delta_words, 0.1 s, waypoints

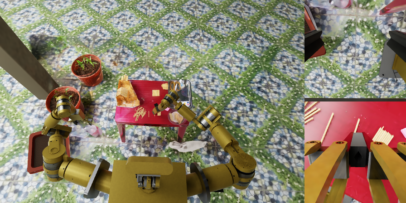R 49 1304 594, -14 95 26, 90 1 44, 0. L -485 1203 448, -2 100 0, 100 2 -1, 91. Camera 1323, 1 88 47, 100 -2 0

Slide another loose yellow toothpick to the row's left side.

R right 1 away 1 tipaway 0 open 1 L right 0
